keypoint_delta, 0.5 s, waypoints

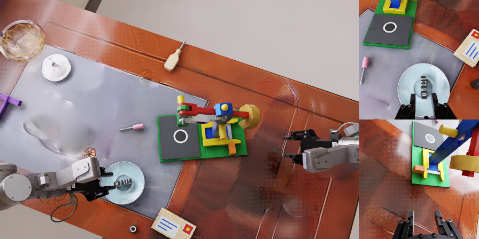R 280 986 247, -65 72 23, -8 -37 93, 36. L -182 1023 164, 69 71 16, 23 0 -97, 27. Camera 1093, 0 95 31, 100 0 0

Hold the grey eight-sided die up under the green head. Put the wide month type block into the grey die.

R504480528650552493608566495 L500500500501500496498499504
